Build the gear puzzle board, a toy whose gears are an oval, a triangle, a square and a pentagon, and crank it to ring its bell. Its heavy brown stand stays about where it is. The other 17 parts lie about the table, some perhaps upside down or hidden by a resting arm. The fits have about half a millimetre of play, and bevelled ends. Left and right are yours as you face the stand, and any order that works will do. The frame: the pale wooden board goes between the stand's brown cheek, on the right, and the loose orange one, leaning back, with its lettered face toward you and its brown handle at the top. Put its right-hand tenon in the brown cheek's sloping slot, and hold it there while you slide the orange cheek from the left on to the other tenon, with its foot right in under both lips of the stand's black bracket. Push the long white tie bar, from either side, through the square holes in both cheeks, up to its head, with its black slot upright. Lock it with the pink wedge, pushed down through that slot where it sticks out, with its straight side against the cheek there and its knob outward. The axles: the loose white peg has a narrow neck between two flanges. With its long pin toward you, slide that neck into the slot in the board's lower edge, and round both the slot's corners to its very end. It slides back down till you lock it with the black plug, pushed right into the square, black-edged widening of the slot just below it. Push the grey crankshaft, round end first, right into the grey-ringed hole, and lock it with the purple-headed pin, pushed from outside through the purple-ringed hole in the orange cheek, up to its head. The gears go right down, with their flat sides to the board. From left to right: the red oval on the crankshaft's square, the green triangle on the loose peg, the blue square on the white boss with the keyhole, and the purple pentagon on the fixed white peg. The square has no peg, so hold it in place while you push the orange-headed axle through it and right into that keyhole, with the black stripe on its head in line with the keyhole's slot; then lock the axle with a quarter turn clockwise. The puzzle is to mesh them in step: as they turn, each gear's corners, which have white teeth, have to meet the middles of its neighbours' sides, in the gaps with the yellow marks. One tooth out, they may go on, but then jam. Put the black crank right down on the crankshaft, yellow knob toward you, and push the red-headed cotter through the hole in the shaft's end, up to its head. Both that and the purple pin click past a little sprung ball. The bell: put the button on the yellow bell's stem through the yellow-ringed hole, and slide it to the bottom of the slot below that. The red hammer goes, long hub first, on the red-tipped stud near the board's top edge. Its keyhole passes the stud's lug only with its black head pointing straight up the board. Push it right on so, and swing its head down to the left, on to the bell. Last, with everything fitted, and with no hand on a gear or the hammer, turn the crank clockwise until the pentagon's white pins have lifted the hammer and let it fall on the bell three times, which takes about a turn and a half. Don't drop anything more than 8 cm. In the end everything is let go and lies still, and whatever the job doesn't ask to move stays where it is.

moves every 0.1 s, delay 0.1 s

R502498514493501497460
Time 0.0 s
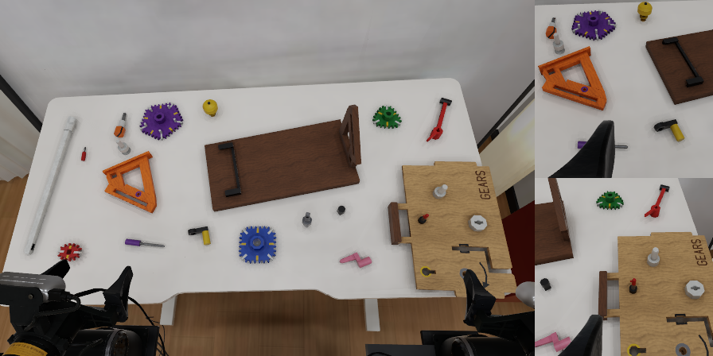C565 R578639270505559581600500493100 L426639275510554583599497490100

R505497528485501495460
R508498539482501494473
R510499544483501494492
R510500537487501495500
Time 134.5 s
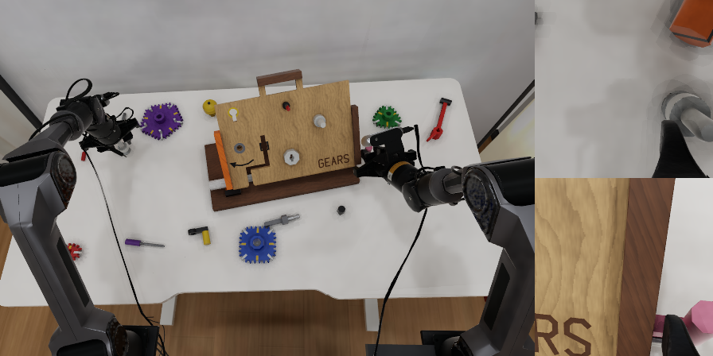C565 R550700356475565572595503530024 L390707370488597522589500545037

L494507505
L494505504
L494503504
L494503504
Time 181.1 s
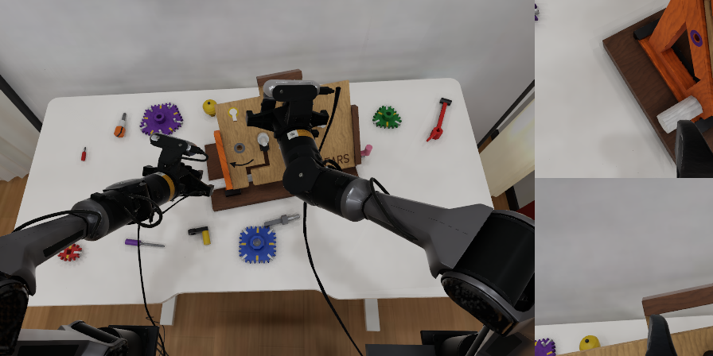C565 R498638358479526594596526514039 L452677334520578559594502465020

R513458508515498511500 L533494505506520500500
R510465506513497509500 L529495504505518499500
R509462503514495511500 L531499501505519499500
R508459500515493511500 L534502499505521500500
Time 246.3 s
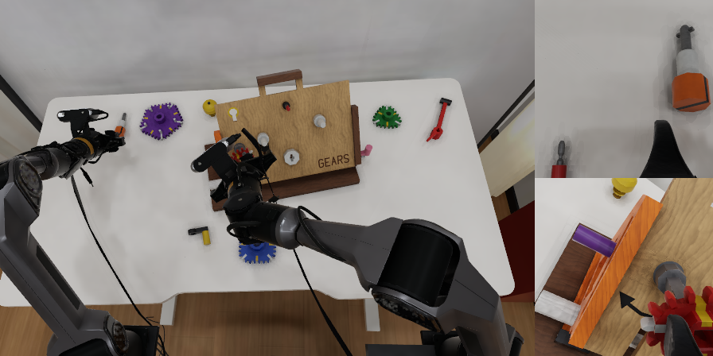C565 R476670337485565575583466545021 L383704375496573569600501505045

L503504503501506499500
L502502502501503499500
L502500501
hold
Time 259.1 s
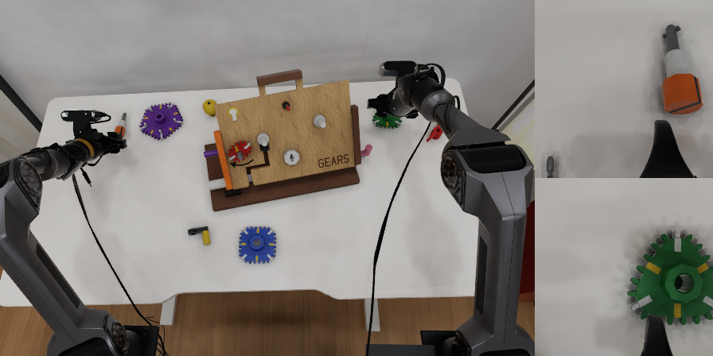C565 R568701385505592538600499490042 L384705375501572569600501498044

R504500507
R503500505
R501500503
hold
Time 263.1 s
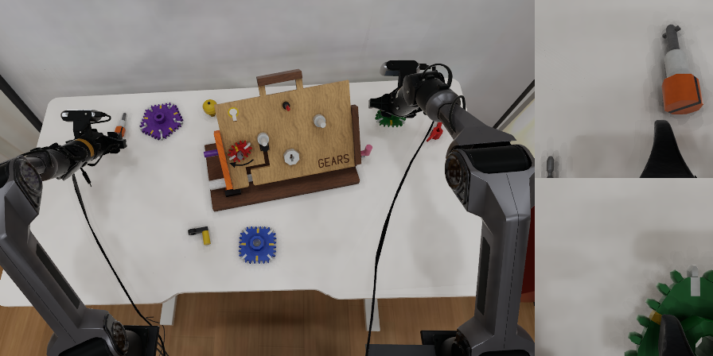C565 R567696382499591540600503495027 L384705375501572569600501498044

R482449459513490503490
R483458461512492502490
R485464466512493501490
R487468469512493501490
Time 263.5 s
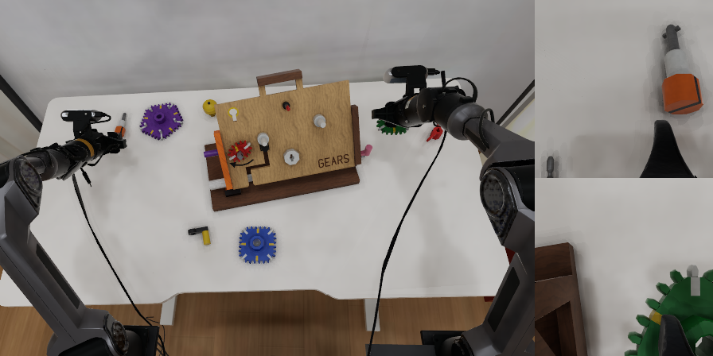C565 R563683367493588548600506504027 L384705375501572569600501498044

R490477482510495501490
R481473481513493501490
R472466475516490500490
R463466476518487500490
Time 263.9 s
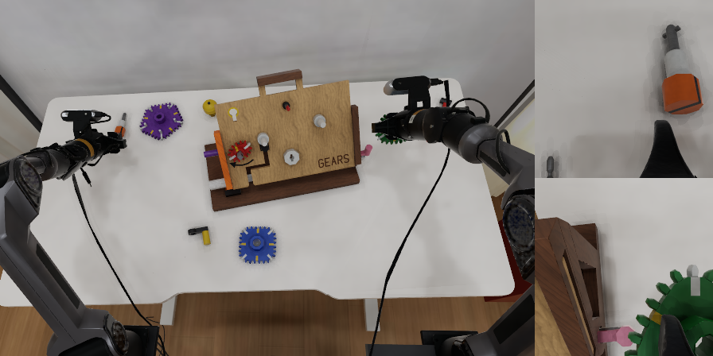C565 R558676357488583555599507512027 L384705375501572569600501498044

R460468483518487500490
R462473489517488500490
R462476490516489500490
R461477490516488500490
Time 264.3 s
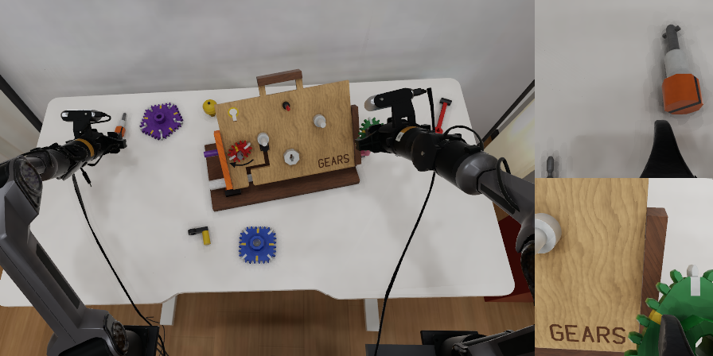C565 R545669351479574564596504527027 L384705375501572569600501498044

R461478491516489500490
R459480493516489500490
R457481495517488500490
R458482496516489500490
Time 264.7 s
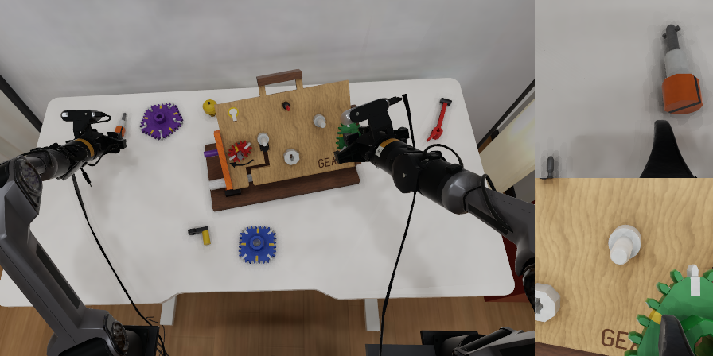C565 R531665347471565570592499539027 L384705375501572569600501498044

R457484497517489499490
R456488497517490497490
R457492497516491497490
R458495497516493495490
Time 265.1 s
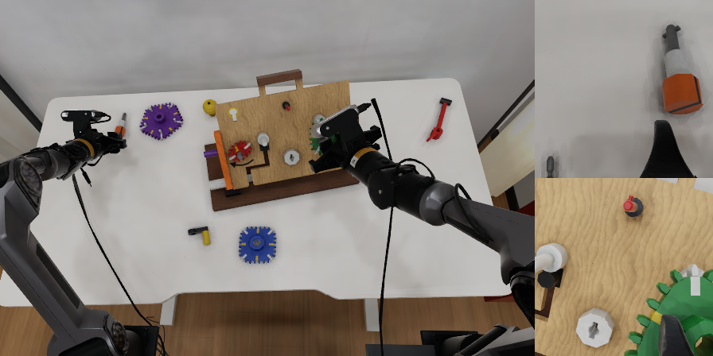C565 R517662345463555575586490549027 L384705375501572569600501498044

R457496497517494495490
R458495498518494495490
R460494497518495495490
R464494497517496495490
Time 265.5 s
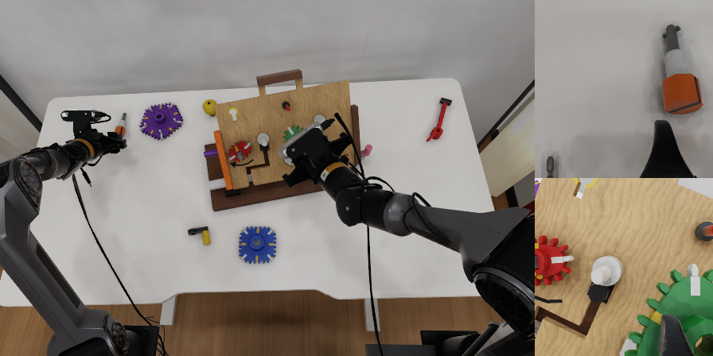C565 R503665343460547579581477554027 L384705375501572569600501498044

R468495497516497495490
R474495498514498496490
R483493500511499498490
R487494503509500499490
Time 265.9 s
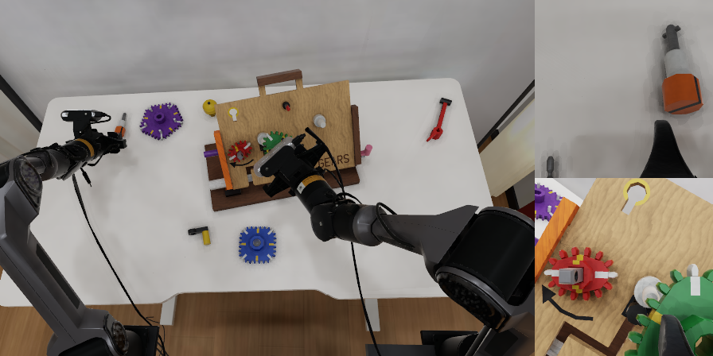C565 R495666341460541582577466554027 L384705375501572569600501498044

R488495505508500500490
R488496505508500500490
R489497505507500500490
R489496504507499500490
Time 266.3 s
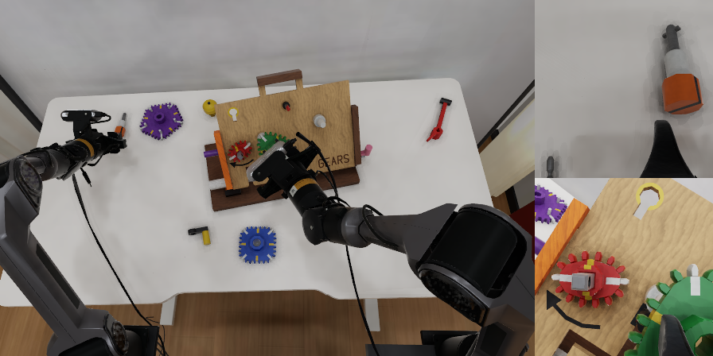C565 R492668342461538583576463553027 L384705375501572569600501498044

R490496504507499500490
R490495504507499500490
R490494503507499500490
R491492502506499500490
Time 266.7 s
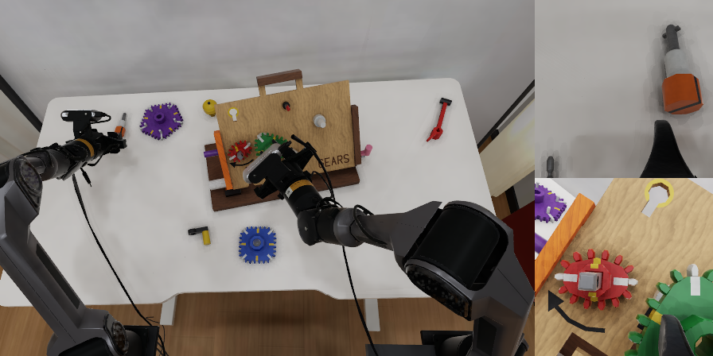C565 R491670343461537584576461552027 L384705375501572569600501498044

R493491502505499500490
R494490502505499501490
R495490501505500501490
R496491501504500501490
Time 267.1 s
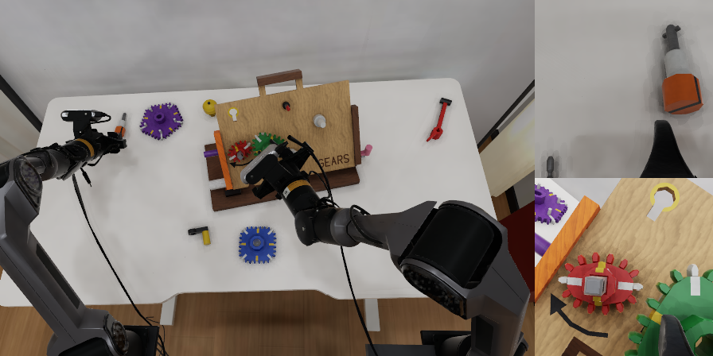C565 R490670343461537584575460552027 L384705375501572569600501498044

R496491501504500501490
R497492502504500501490
R498495501
R499497500
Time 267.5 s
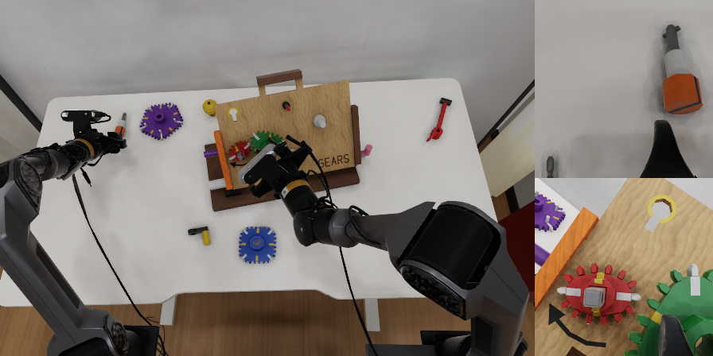C565 R489668344461533586575458551027 L384705375501572569600501498044

hold
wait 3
R500501503
R500503505
R500503505
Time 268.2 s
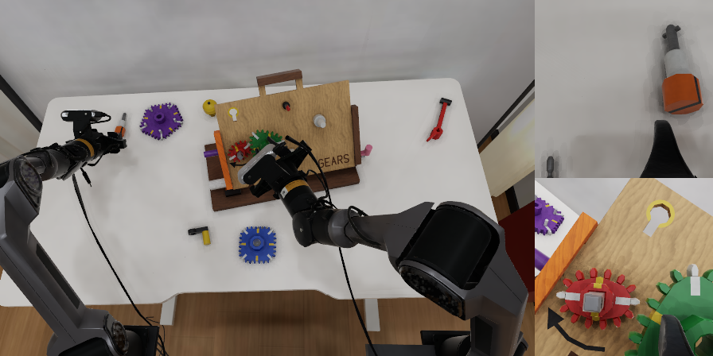C565 R488668344460533586575458551027 L384705375501572569600501498044

R499502502
R500501502
R501500502
R501500502
R501500502
hold
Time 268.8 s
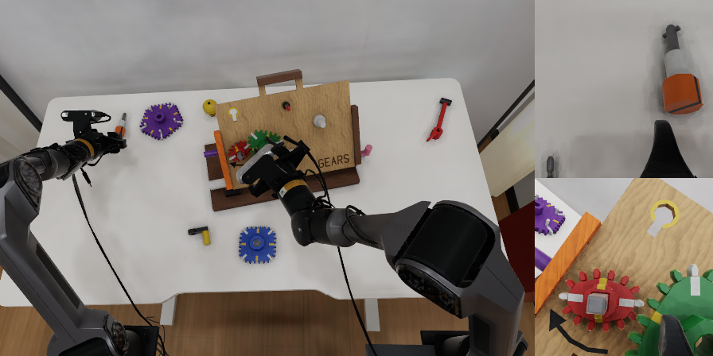C565 R488669344460533586575458551027 L384705375501572569600501498044

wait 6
R500501500
R500502501
R500503502
R499503503
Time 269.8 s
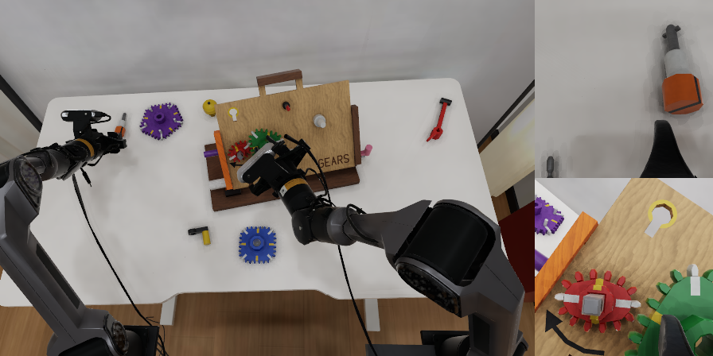C565 R488669345460533586575457551027 L384705375501572569600501498044

R499503503
R499502503
R499502503
R499502502
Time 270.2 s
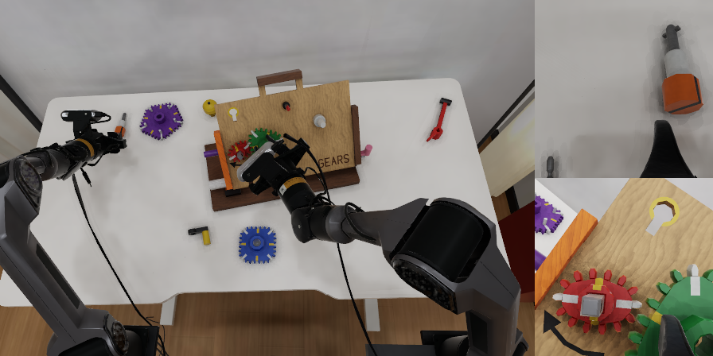C565 R488670346460533586575457551027 L384705375501572569600501498044

R500504504499501501490
R500505505
R501505505500502501490
R500506505
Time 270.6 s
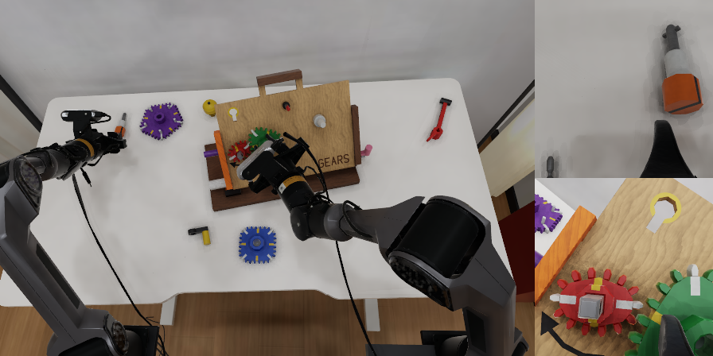C565 R488671347461533586575458551027 L384705375501572569600501498044

R499505505
R500504505
R500503504
R500503503
